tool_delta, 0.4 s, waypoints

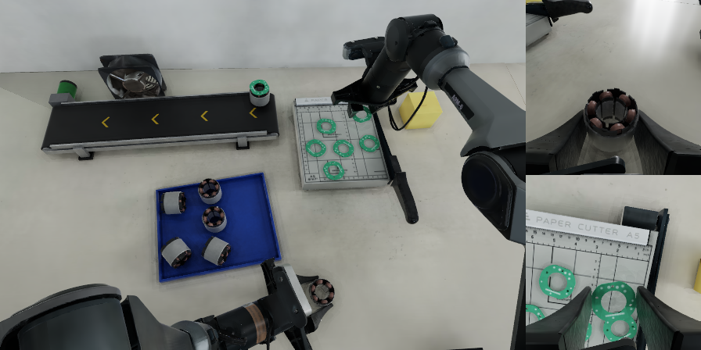R 210 542 438, -4 98 18, 98 0 20, 41. L 97 594 72, 80 48 36, 40 1 -92, 43. Camera 589, 0 89 46, 100 0 0

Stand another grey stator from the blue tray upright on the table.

R486494498501500500494 L489504509499503498494
